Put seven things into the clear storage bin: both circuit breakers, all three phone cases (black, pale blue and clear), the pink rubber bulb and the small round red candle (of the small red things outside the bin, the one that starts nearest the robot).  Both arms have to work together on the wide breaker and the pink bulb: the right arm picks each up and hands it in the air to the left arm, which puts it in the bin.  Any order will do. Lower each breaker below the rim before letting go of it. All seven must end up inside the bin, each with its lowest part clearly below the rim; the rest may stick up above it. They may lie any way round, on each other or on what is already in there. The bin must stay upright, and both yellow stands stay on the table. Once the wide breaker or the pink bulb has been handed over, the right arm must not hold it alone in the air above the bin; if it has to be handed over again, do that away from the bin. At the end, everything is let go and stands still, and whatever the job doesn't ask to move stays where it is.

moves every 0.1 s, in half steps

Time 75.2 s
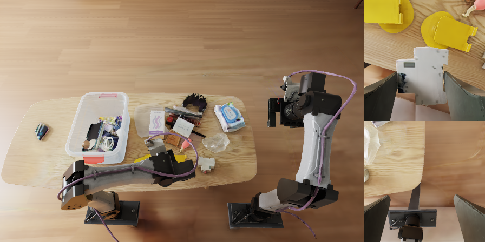C558 R595668351501589546600500498087 L481706321483578560593493535062

L442468535501520515490
L436460542499522512490
L449470530499520512490
L451472530499520512490
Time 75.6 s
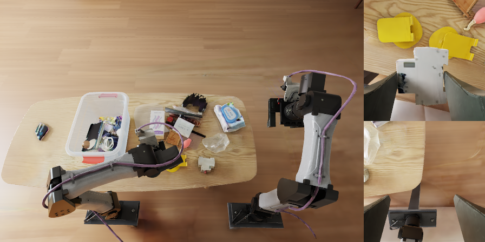C558 R595668351501589546600500498087 L472698327486578561596494529062

L452472533498522510490
L447460540497522505490
L459468528497520505490
R483510503500504500473 L463468529497522505490
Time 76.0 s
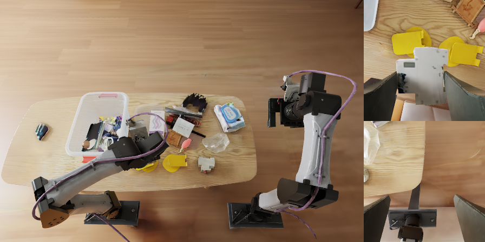C558 R595668351501589546600500498082 L463692333489578562597495523062

R468520505498506500473 L461466537495520503490
R454528505498510500485 L452458543495520503490
R465520499498512498500 L466464534498520502490
R458522497500516498500 L466470534498522502490
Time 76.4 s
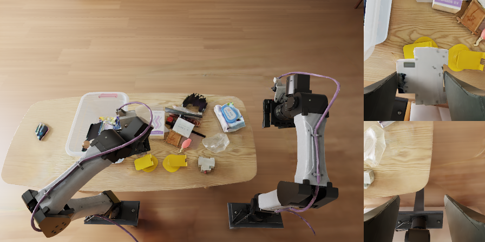C558 R588672353502589545600500496061 L455686339492579561598495519062

R447528501500520498500 L459476538496520501490
R432538502498522498500 L447472546496518501490
R451532500498522498500 L464476535498520500490
R453532500496522499500 L465482538498520500490
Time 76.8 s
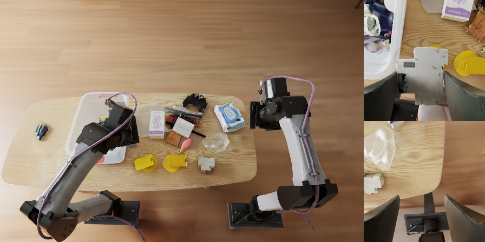C558 R577678353505590543600499491061 L445682345493580560598495517062

R449532501496524499500 L460486545498518500490
R434540504496522501500 L449486555500516500490
R450538506496520501500 L466494546498516500490
R448542505491520502500 L465504548498518500490
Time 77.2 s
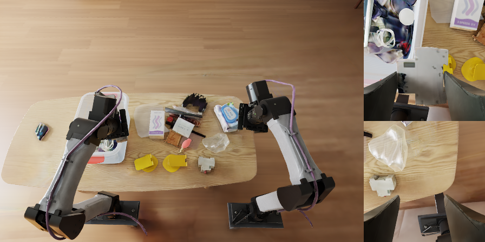C558 R567682353507591541599500484061 L435679351494580560599495516062

R440542504491518504500 L460506555500518498490
R427546505489518506500 L448506562500516498490
R444538502491516504500 L465506550500516500490
R442536504493516503500 L468512555502518498490
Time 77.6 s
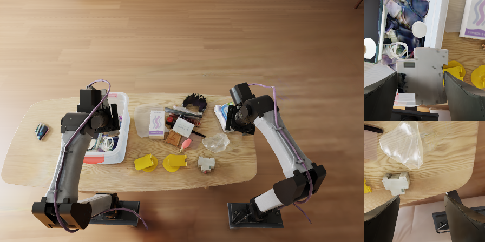C558 R556687353506593536598502479061 L426680358495580560599496514062

R436532505496516501500 L464516564507520497490
R423536506494514501500 L452520572506518499490
R441530510496514501500 L468522556502518498490
R440522514500516500500 L475528558505520497490
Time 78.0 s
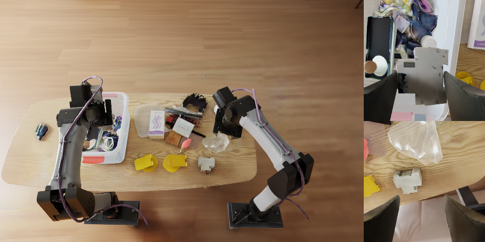C558 R546693352507595530597501475061 L418682366497578563599496509062

R433516516506516499500 L475530568509522496490
R418520519507516497500 L468542575509522496490
R437518517505514497500 L480548555503520497490
R441522520505516497500 L489560551501520494490
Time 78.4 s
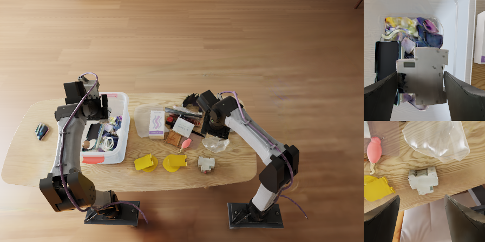C558 R534698353510595529595500470061 L412685377501573569600496503062

R439526520507518495500 L497572554501520494490
R427534517507518495500 L495590560500520492490
R442528514507514495500 L499588541493516492490
R445532517507516497500 L505590536494516491490
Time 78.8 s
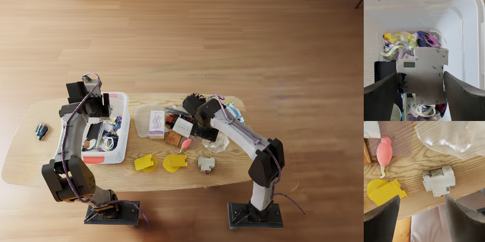C558 R524704353514595529594497465061 L410693386506570571600495496062

R442536520509516498500 L507588542498516491490
R432546520509516498500 L508600547498516489490
R446540515507514497500 L510594531492514490490
R448542515506514499500 L511598523492514488490
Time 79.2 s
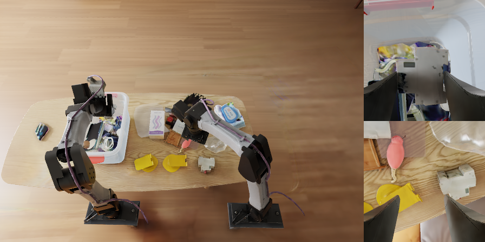C558 R515711354517595528591496459061 L410702394511569572599494491062

R447544519508516502500 L513596525496514489490
R443548517508514502500 L513602523494514489490
R450548512504512499500 L515604515490514488490
R467528511504510499500 L513578505492512490490
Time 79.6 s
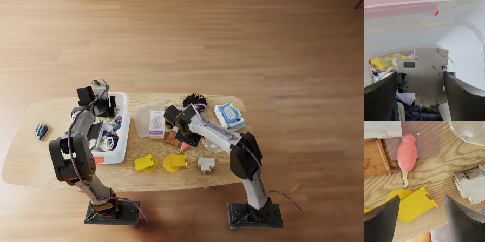C558 R508719355518595527589496454061 L411712399516568572599491487062

R470522514506508499500 L513564499494510491490
R473520513508508502500 L511556496496510491490
R473524513506506499500 L509560496496508491490
R476526509504504499500 L508564491491508492490
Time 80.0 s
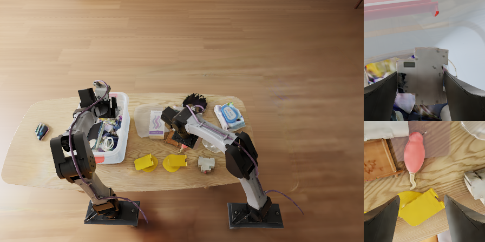C558 R505722356518595527587498451061 L411715400518567572598490484062

R479524510504504499500 L508562490491508492490
R482518508504504499500 L508556491493508492490
R480516508504502499500 L508554491495508493490
R480518508506502499500 L510554492493508492490
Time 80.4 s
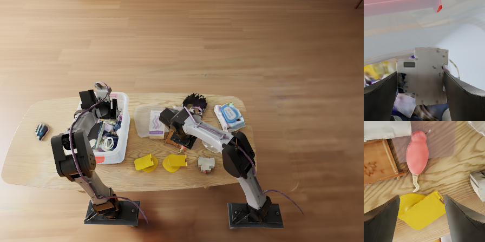C558 R503725356518595527586498449061 L411718401519567572598490483062

R480518508 L510554490493506492490
R486514507 L508550490493506492490
R492512507 L509544488493506492490
R494508507 L508542490493506492519
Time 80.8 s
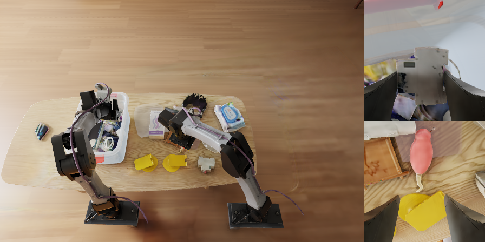C558 R502725356518595528586499449061 L412719401520567572598490482062

R494508507 L506542489493506492519
R494508507 L506542489493504492517
R494506507 L506542489493504494500
R495502505 L507538487491504494500
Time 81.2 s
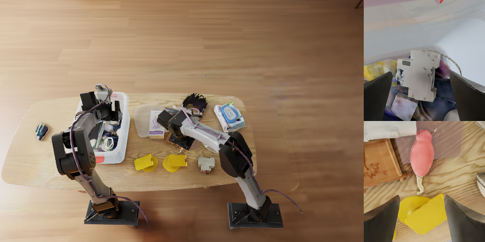C558 R501727357519594529586498449061 L412722400522567571597488481080

R497498505 L506526491495504497500
R497498503 L503510497
L500502498
hold
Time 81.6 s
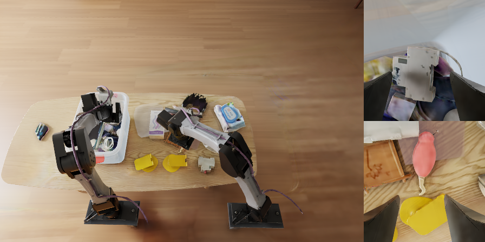C558 R501726357519594530586499449061 L413724399524568569597486480080

hold
hold
R499516496498500500464 L497472497495500495500
R499532496498498500464 L495444493490502492500
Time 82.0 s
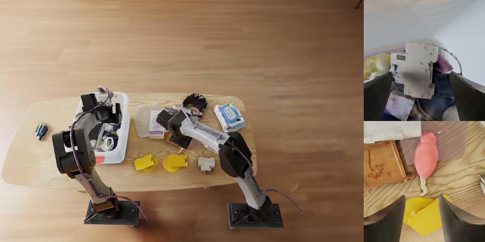C558 R500727358518594531586501449035 L413725397526571566597483481080

R504540493498498500479 L493410494488504489500
R514548484495498495500 L493386503496506489500
R519548479491498492500 L497380503499508487500
R516534481493498492500 L498410508504506493500
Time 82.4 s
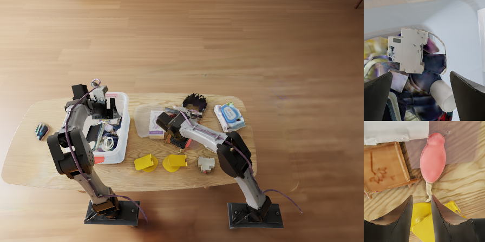C558 R499731358516593532586503449025 L412712393532576557595473482080

R516534483493498492500 L505412505504506493463
R515534485493498494500 L513414486496506489463
R517536487493498492500 L514402483492506488478
R520532484493500492500 L507420497502504492500
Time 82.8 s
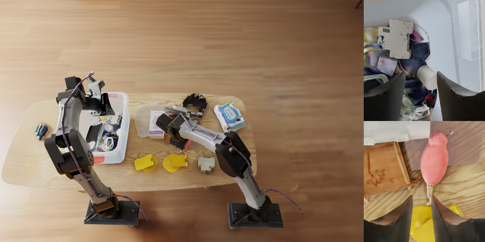C558 R498734358516593532586503450025 L414701389539577551592466482043

R517530485493500492500 L515428495500502492500
R517528487493500492500 L529432478492500490500
R515528487493498494500 L538418473490500488500
R515524489495498495500 L529432488498500491500
